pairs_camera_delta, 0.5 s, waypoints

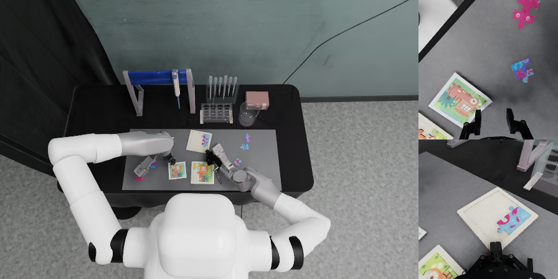R -7 63 1237, -57 -45 68, 77 -59 25, 0. L -193 94 1191, -1 37 93, -74 -62 24, 40. Camera 1186, 1 -38 -93

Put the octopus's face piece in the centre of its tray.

R: position x=+0 y=-1 z=+0 rotation rx=-0.2 ry=+0.2 rz=+0.0 | L: position x=-115 y=+65 z=-27 rotation rx=-0.4 ry=+6.6 rz=+15.5 grip=+1
